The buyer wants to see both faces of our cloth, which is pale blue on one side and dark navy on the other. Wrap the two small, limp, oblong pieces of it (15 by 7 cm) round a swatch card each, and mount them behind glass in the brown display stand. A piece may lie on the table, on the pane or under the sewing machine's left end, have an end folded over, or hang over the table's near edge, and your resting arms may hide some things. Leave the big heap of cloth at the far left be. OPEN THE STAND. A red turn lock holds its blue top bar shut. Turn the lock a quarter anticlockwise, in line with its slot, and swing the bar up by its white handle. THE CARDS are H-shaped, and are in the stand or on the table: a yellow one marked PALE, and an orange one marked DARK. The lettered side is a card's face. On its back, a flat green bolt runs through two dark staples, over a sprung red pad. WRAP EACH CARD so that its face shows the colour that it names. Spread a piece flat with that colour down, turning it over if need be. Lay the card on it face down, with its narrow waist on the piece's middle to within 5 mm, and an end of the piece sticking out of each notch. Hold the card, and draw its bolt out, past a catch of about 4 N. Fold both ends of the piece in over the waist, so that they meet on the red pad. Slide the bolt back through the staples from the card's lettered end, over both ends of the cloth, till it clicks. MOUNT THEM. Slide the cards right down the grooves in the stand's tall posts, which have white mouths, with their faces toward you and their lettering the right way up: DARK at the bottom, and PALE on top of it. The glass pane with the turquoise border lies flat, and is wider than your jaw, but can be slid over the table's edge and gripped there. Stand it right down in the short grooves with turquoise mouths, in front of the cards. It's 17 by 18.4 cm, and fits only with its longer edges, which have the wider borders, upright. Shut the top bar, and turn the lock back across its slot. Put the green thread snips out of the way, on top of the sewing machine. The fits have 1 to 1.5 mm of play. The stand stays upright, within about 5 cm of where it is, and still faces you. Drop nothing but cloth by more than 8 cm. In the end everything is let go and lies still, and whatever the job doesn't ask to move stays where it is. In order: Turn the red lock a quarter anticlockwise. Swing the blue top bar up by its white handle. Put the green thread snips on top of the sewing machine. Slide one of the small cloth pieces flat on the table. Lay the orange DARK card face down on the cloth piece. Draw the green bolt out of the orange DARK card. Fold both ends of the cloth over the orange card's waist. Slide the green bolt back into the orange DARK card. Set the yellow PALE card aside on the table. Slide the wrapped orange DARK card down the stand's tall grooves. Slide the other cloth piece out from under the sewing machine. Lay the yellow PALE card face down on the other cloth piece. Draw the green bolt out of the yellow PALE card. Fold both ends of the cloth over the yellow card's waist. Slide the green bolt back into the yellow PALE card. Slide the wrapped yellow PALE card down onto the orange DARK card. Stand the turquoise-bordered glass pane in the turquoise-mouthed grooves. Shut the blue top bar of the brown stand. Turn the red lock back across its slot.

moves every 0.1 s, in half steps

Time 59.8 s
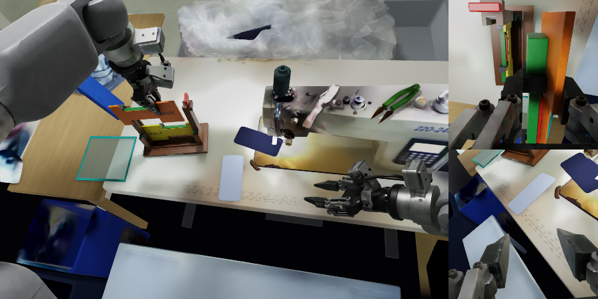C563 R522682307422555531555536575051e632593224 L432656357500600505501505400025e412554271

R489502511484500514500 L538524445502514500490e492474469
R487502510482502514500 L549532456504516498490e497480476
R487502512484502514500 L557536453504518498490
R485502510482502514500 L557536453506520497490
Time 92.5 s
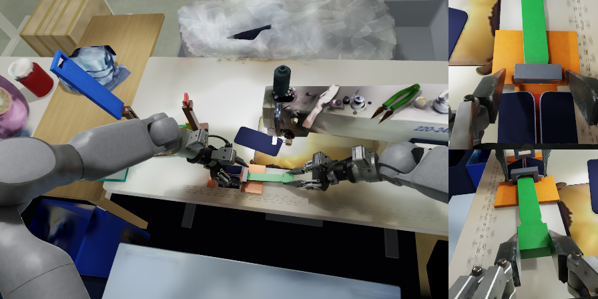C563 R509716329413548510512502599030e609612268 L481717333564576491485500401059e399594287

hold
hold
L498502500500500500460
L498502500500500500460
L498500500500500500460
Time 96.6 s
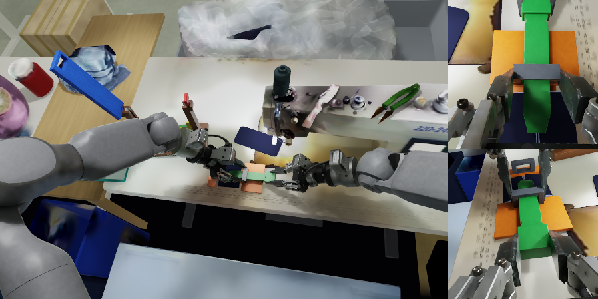C563 R497715330414548516518500598030e605612272 L481717334564576491485501401042e399594287

R488500503
R486500504
R484500504
R482500504
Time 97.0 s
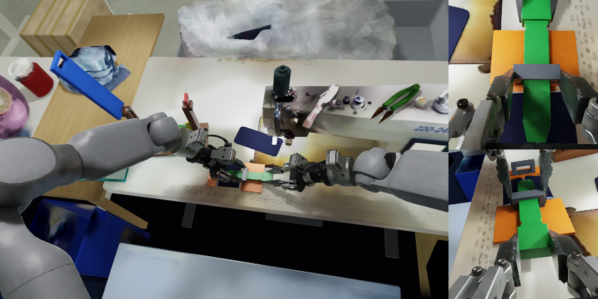C563 R494716331414548516518500598030e604613273 L481717334564576491485501401042e399594287

R480500504
R486500504
R484500502e485494512 L502502498
R482498502e483492512 L504502498
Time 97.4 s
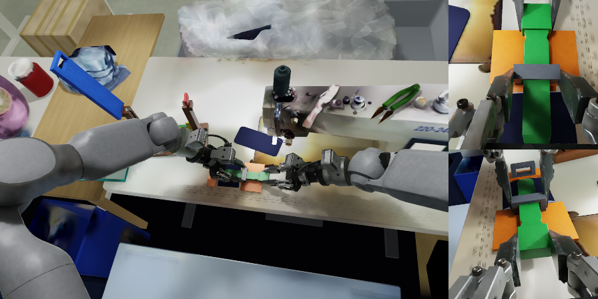C563 R492716331414548516519501598030e602613274 L481717334564576491485501401042e399594287

R482498502 L504502498
R484498504 L503502496
R482498504 L503502496
R484498502 L503502496
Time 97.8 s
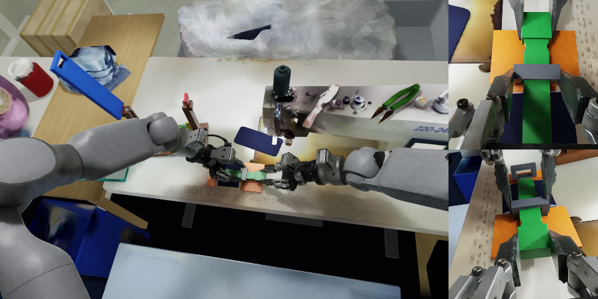C563 R489716332414548516519500598030e600612276 L480717334564576491485501401042e399594287

R484498502 L503502496
R482498502 L503502496
R480498502 L503502496
R480496502 L503502496
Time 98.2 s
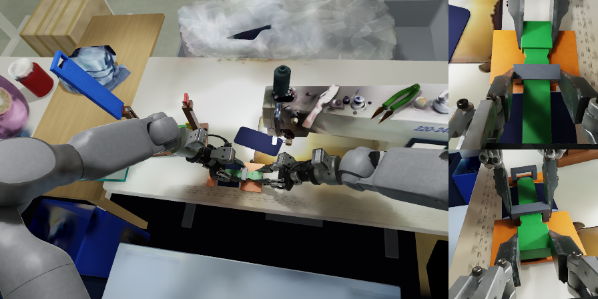C563 R487716332414548516519500598030e598613277 L481717334564576491485501401042e399594287

R480496502 L503502496
R484496502 L503502496
R484496502 L503502496
R482496502 L503502496
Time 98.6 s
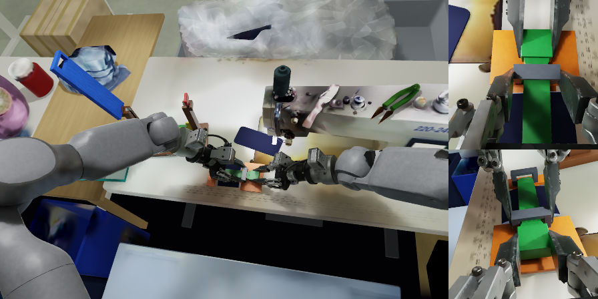C563 R484716333414548516519500598030e597613278 L481717334564576491485501401042e399594287

R480498502e481494512 L503502496
R480498502e481494512 L503502496
R482498502 L504502498
R484496502 L505502495
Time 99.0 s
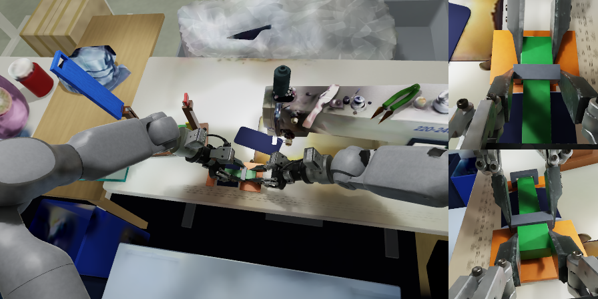C563 R482716334414548516519500598030e595613279 L480717335564577491485501401042e398594287

R486496502 L507502495
R500500500 L507502493
L509502493
L509502493
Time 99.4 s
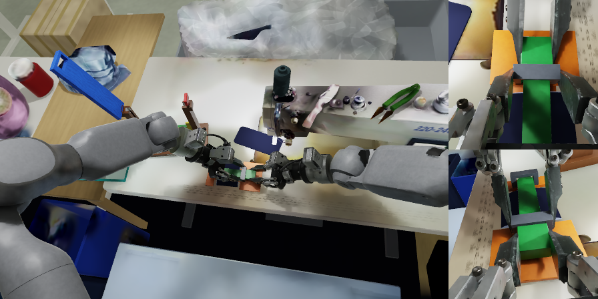C563 R482716334414548516519500598030e594613280 L480717335564577491485501401042e398594287

L509502493
L509502493
L509502493
L509502493
L506500497
L502498502
R500500500500500500514 L502500502
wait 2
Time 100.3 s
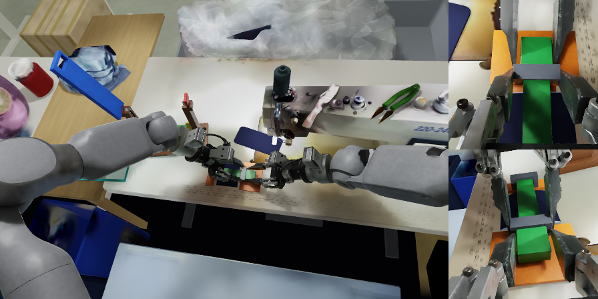C563 R482716334413547517519500598039e594613280 L480717335564576490485500401042e399595287

R502504498500500498492
R502504498500500498488
R502504498500500498491
R504504501
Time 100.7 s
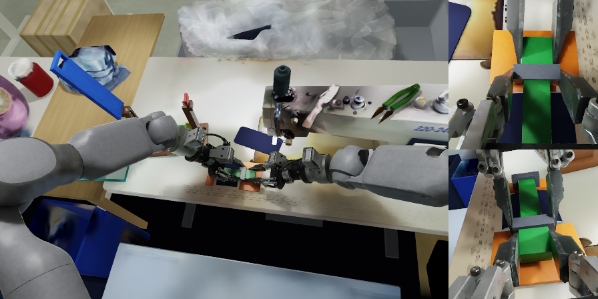C563 R481716334414547516519500598031e594613280 L480717335564576490485500401042e399595287

R502504500
R502504500
hold
R502502500500500500528 L502500502500500500517
R502502500500500500528 L502500502500500500517
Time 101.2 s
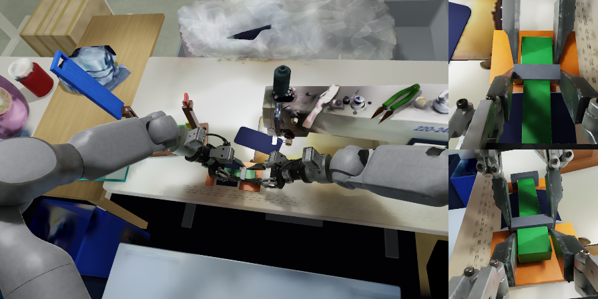C563 R481716334414548516519500598044e594613280 L480717335564576490485500401047e399595287

R502502500498500500521 L502500502500500500515
R502502500500500500507 L500496504500500500506
L500496504
hold
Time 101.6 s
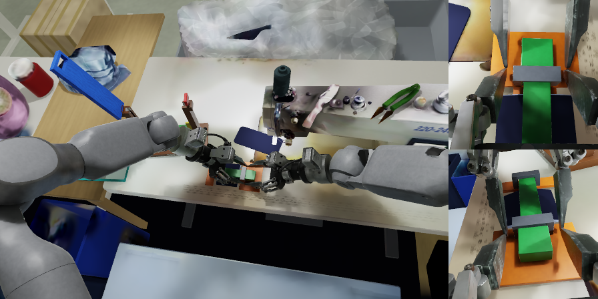C563 R481716334414548516518500598058e595612279 L480717335564576490484500401057e398594287

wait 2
R516476498 L485472496
R530452494 L471446492
R535438494 L461430495
R535436488 L461430495500500502500
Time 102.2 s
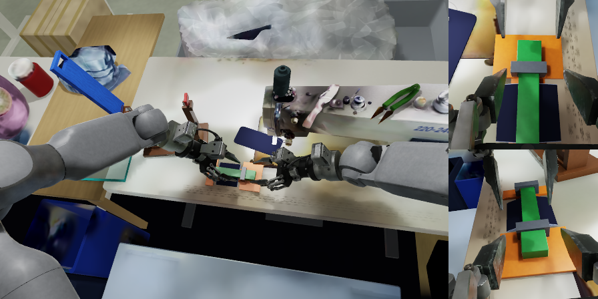C563 R487708332414548516518500598058e600607276 L474707334563577490485500401057e394589282

R535448474 L462434505501498508500
R534458464 L464436515503498512500
R533466456 L466438518503498512500
R533466454 L462438519501496512496
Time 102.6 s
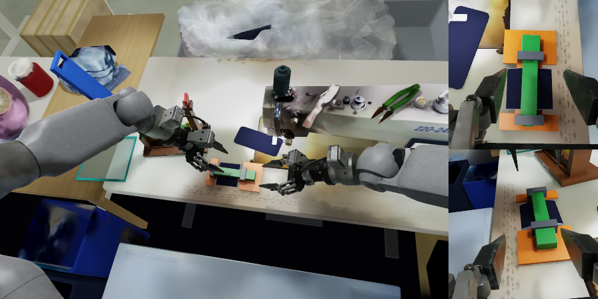C563 R493700325414548516518500598058e608600268 L467694337557581492486500401057e392580277

R534466449 L462438519502496514500
R534466447 L463436523502496514500
R520478467 L478462515501498508500e492488487
R520478469 L476462517503498508500e492490487
